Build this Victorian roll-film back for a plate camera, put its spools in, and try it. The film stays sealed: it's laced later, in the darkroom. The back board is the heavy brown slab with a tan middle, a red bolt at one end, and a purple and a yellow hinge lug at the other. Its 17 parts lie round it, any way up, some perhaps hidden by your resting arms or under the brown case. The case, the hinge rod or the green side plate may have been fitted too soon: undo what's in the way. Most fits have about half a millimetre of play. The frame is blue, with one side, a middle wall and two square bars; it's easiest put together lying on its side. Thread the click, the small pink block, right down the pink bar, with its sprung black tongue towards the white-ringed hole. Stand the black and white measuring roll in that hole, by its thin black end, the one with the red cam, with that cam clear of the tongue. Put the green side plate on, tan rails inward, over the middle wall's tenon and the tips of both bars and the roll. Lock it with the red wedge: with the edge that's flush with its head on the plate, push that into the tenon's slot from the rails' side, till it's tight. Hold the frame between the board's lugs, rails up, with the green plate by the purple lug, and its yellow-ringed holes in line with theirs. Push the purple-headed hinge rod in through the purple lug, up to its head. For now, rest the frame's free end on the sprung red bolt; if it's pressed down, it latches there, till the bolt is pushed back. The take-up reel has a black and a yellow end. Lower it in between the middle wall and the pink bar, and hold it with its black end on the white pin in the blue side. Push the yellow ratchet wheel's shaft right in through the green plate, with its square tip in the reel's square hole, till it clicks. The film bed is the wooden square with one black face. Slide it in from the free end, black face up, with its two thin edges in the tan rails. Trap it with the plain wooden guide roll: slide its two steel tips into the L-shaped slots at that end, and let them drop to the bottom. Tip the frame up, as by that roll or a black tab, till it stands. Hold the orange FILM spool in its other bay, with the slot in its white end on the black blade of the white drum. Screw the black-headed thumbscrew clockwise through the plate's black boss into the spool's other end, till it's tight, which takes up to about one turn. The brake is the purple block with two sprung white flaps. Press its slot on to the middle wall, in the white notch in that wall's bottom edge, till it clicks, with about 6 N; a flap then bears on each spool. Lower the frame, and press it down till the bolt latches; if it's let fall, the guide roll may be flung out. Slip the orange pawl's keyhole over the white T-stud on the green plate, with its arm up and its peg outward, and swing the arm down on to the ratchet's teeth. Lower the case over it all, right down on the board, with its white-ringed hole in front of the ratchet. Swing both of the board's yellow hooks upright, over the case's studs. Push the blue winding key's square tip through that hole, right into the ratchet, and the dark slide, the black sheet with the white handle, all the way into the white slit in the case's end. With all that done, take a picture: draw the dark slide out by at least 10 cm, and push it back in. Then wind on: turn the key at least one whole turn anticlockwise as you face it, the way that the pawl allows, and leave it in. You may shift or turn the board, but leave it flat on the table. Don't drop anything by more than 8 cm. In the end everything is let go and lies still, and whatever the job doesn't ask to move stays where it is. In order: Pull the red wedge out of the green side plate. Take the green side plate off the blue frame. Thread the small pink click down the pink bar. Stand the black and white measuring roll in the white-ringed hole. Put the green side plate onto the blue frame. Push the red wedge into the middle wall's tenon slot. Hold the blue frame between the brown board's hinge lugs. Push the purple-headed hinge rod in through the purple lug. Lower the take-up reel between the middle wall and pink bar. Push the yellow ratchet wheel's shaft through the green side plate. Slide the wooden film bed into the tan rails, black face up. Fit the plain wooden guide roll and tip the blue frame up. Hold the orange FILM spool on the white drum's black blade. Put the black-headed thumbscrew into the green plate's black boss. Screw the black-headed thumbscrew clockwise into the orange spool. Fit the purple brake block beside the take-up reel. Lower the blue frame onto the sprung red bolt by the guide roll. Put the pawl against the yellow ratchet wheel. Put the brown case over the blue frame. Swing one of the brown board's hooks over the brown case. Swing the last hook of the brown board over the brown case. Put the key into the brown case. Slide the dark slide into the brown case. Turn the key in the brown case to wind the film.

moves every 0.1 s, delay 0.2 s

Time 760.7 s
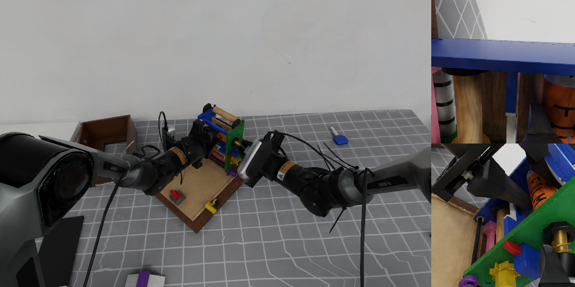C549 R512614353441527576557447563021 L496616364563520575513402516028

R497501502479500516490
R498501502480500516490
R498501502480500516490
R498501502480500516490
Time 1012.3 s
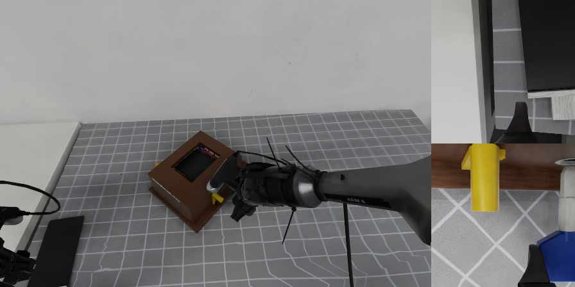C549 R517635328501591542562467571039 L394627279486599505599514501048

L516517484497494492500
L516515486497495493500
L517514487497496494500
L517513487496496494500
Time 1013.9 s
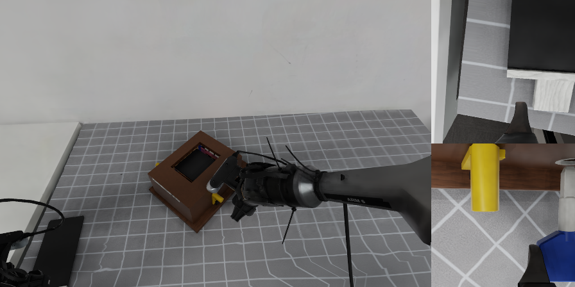C549 R517635328501591542562467571039 L399637271495600501598505519048

L503501499
L502500499
hold
hold
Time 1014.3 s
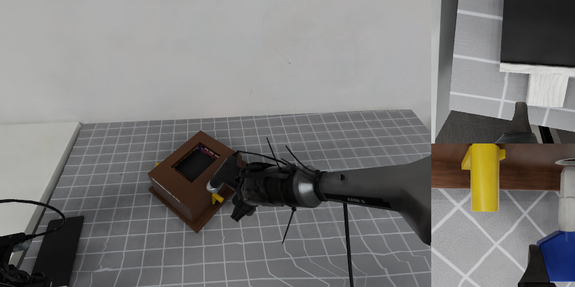C549 R517635328501591542562467571039 L401637270497600500598503519048

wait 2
R501500500501499502490
R503501500503498503490
R503501500503498502490
R501501501502499502490
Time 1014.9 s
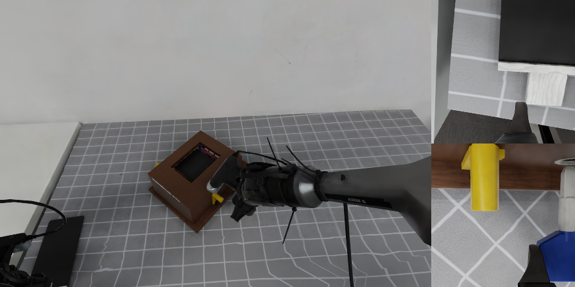C549 R517634328501591542562467571039 L401637270497600500598503519048

hold
hold
hold
hold
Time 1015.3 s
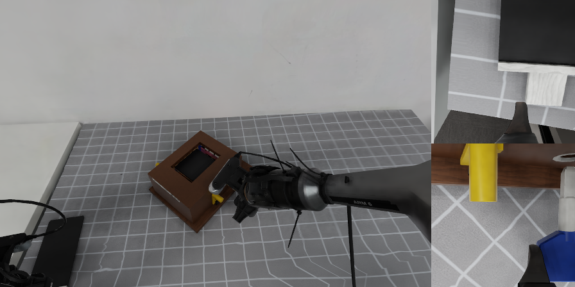C549 R518634328500590543562466571039 L401637270497600499598503519048

hold
hold
hold
hold
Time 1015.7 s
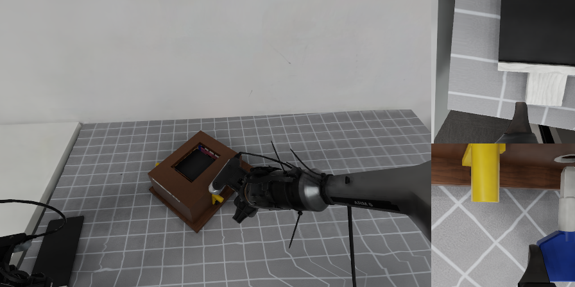C549 R518635328499590544562466571039 L401637270497600499598503519048

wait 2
R499501500
R498501500
R497500502
R496500503
R495500504
R495501504
R496502503
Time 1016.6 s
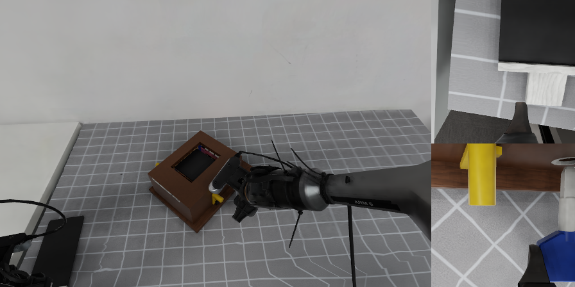C549 R517634328498590544562466571039 L401637270497600500598503519048

R497503502
R497502502
R497502503
R496501503
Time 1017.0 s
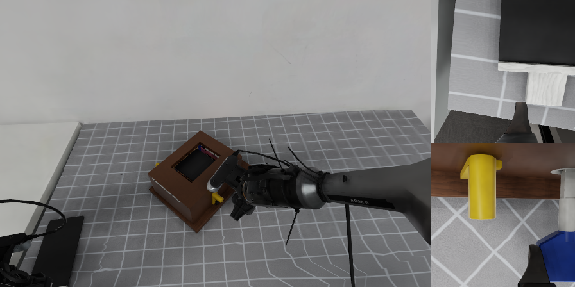C549 R516634329498589545562466571039 L401637270497600500598503519048

R495501504
R495501503
R495501503
R496501503
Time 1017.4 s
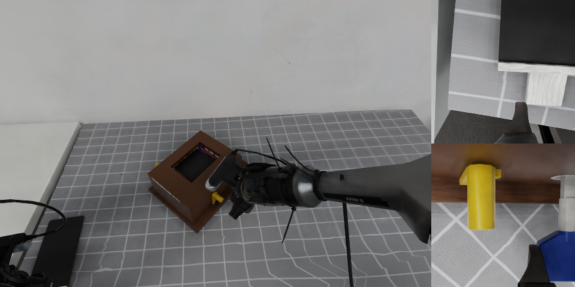C549 R515635330498590544562466571039 L401637270497600500598503519048

R496500503
R494500504
R493500505
R493500504
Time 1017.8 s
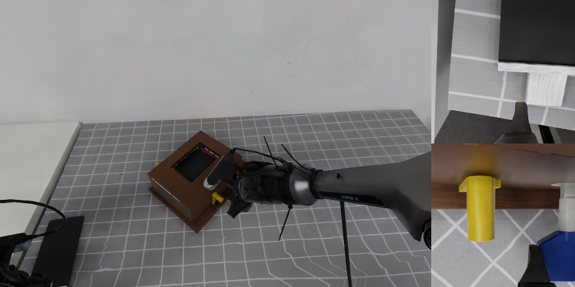C549 R514635331498590544562466571039 L401637270497600500598503519048

R493499504
R493499505
R494499504
R494499504
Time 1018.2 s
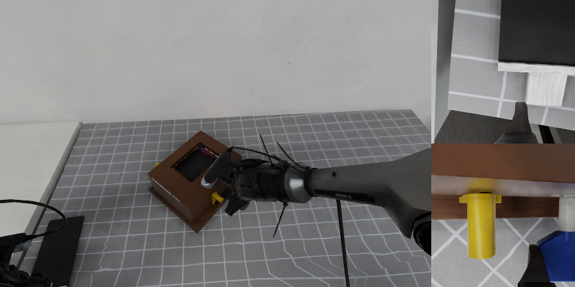C549 R513635332498590544562466571039 L401637270497600500598503519048

R495499503500500500490
R495499503
R495499503
R495499503
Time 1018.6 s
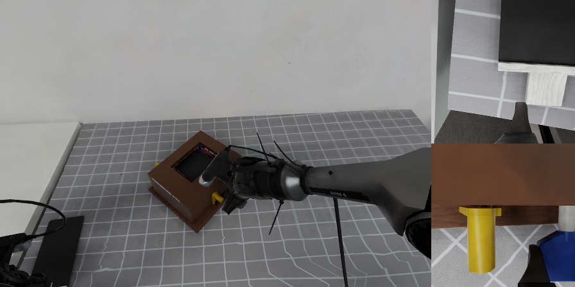C549 R512635333498590544562466571039 L401637270497600500598503519048

R495499503
R495499503
R494499503
R494499504
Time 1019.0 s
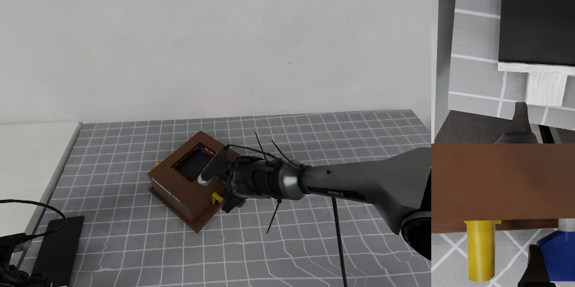C549 R511635334498590544561466571039 L401637270497600500598503519048

R493499504
R493499504
R493499504
R493499504
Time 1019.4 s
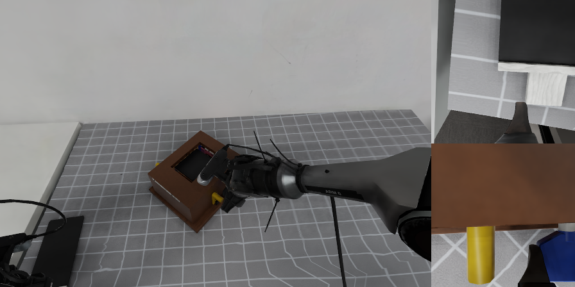C549 R511635334500590544561466571039 L401637270497600500598503519048

R493499504
R493499504
R500500500500500500490
hold
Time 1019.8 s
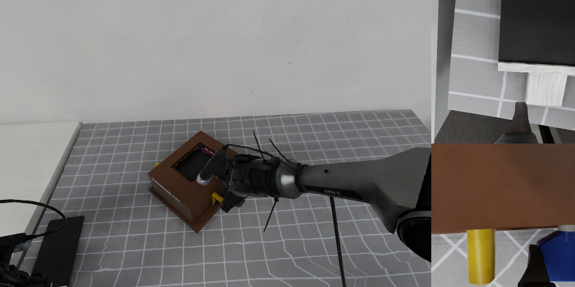C549 R511635334500590543561466571039 L401637270497600500598503519048

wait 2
L499503500
L499506500
L499507501
L498509501500501499500
L497510501
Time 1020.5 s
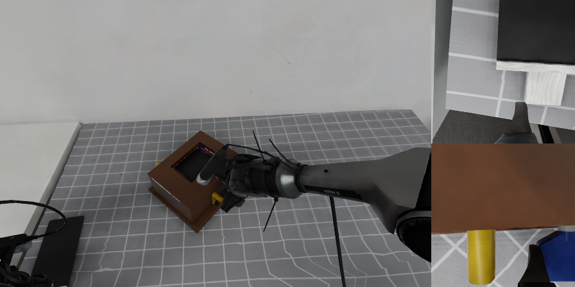C549 R511635334500590543561466571039 L402638270498600499598503519048

L498509501500502500500
L498509500
L498510500
L497509500
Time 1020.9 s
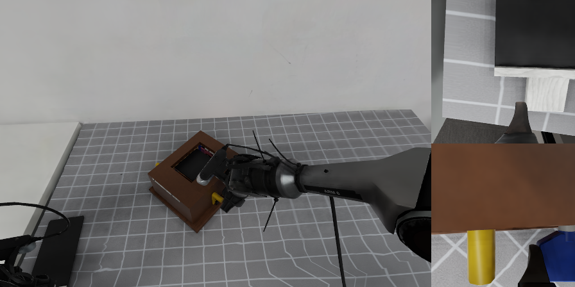C549 R511635334500590543561466571039 L402640270498600499599502517048

L497509500
L497510500
L497509499
L497509499
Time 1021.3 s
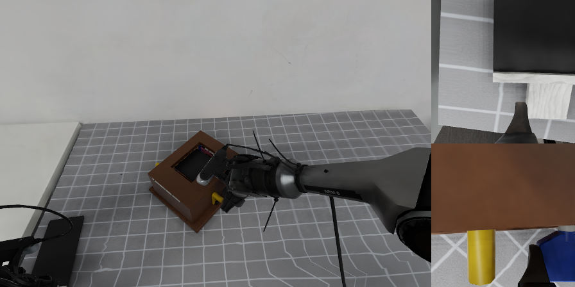C549 R511635334500590543561466571039 L402643270498600500599502516048

L497510499
L498509499
L497507499
L498506499
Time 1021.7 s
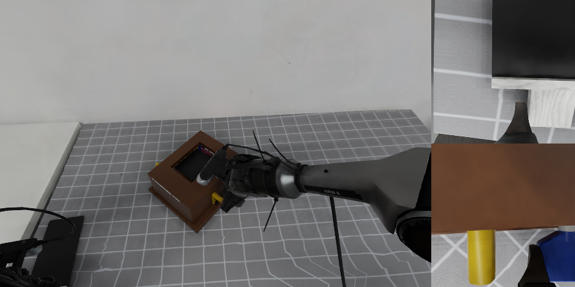C549 R511635334500590543561466571039 L402645271498600500599502516048

L498505499
L498505499
L498505499
L498505499
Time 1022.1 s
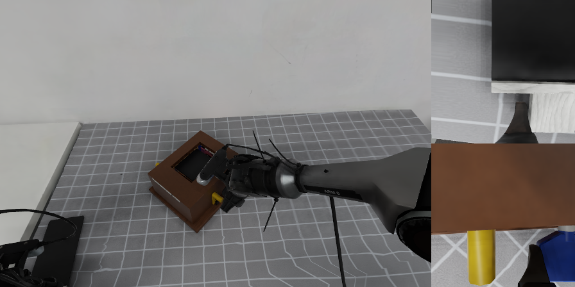C549 R511635334500590543561466571039 L402646271498600500599502516048

L498505498
L498505498
L498505499
L498504499
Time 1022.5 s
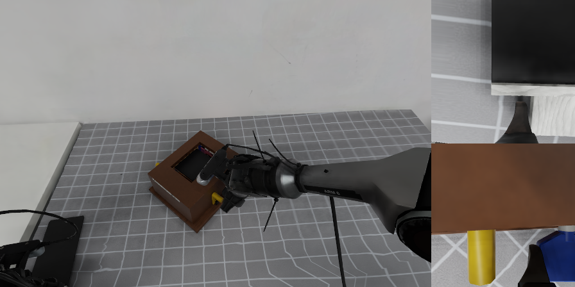C549 R511635334500590543561466571039 L402647271498600500599502516048

L498503499
L500500500
hold
hold
hold
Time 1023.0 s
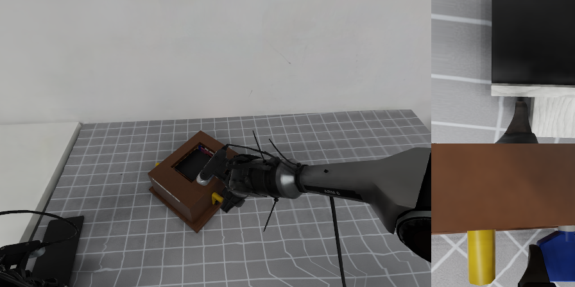C549 R511635334500590543561466571039 L402647270498600500599502516048

L499500500
L499499500
hold
hold
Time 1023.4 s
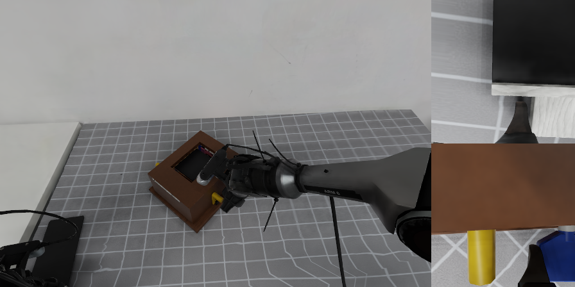C549 R511635334500590543561466571039 L402647270498600500599502517048

hold
hold
L500499500500501500460
L500499500500501500460
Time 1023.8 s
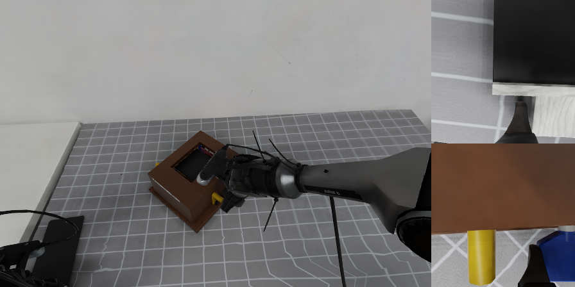C549 R511635334500590543561466571039 L401647270498600500599502517048

L500500500500501500467
L500500500500500500467
L500500500500500500467
hold
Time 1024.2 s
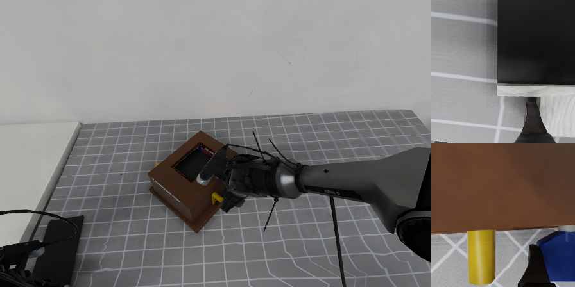C549 R511635334500590543561466571039 L401647270498600500599502517034

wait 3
L501489501500502500490
L502477501500503500490
L509475505500510500490
L516478509501516499490
L521482511501520499490
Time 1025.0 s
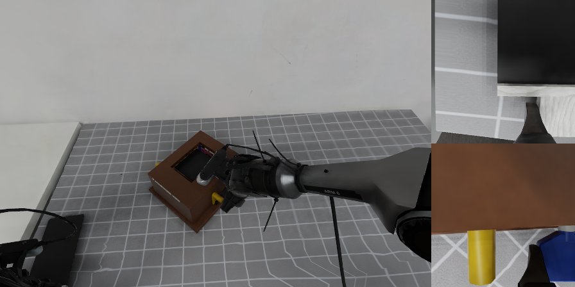C549 R511635334500590543561466571039 L402643270497600499599503513034

L521483513501521499490
L521483513501521500490
L521483513502521500490
L521483513502521499490
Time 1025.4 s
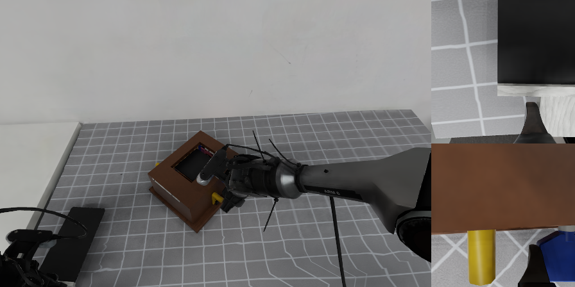C549 R511635334500590543561466571039 L409637273498600500599502490034

L522483513501521499490
L522483513501521499490
L522483513501521499490
L523483512502521499490
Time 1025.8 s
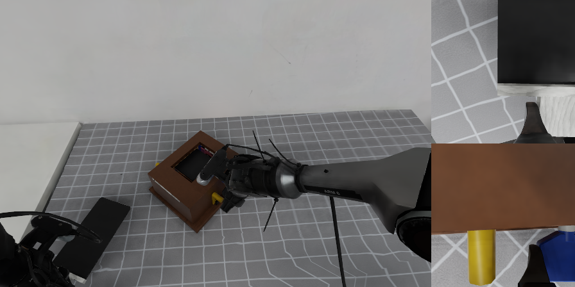C549 R511635334500590543561466571039 L416632277498600501593502464034

L524483512502522499490
L521486512501516499490
L517490512501511499490
L513493511501506499490
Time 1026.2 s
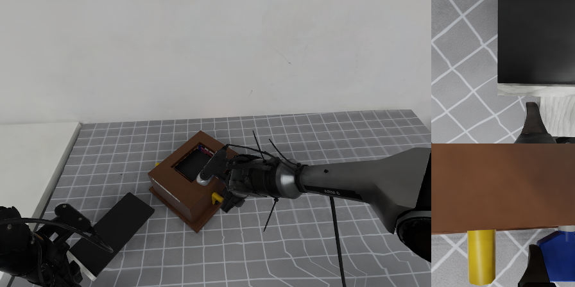C549 R511635334500590543561466571039 L423627280498600502581503442034

L510495510501503499490
L508497509
L508498509
L508499509
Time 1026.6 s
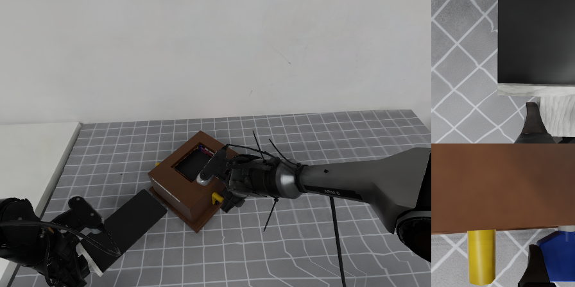C549 R511635334500590543561466571039 L427625283498600504575504434034

L508499510
L506500509
L504499507
L503499505
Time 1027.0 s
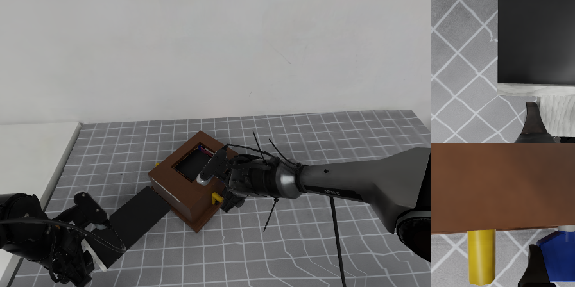C549 R511635334500590543561466571039 L429625285498600504575504434034

L503499505
L502499505
L502499505
L502500504
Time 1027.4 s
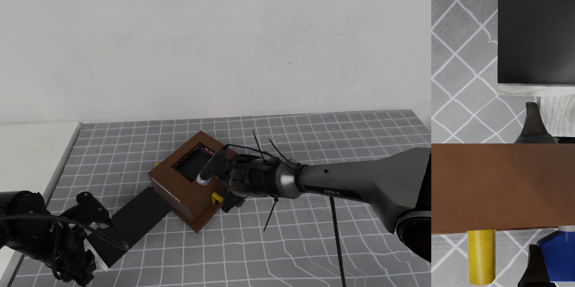C549 R511635334500590543561466571039 L429625285498600502575503434034

L501500502
hold
hold
hold
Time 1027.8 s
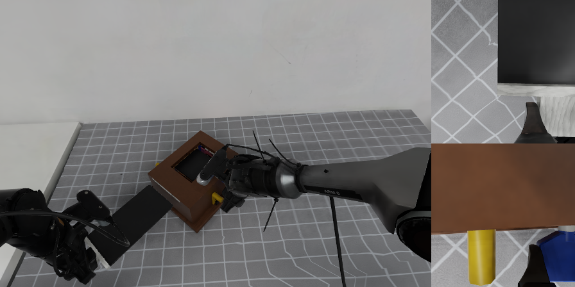C549 R511635334500590543561466571039 L430625286499600502576502435034

L500501502501500499490
L500501503502500498490
L500501502
hold
hold
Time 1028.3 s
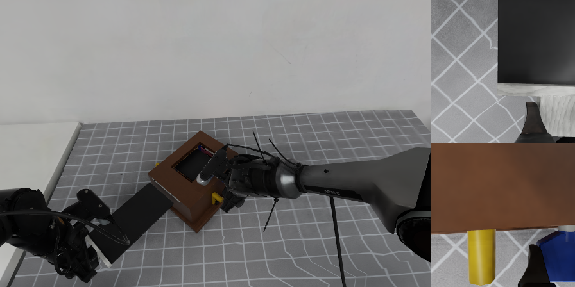C549 R511635334500590543561466571039 L430625287500600504576502435034

L499501498
L499501498
L499501498
L500501498
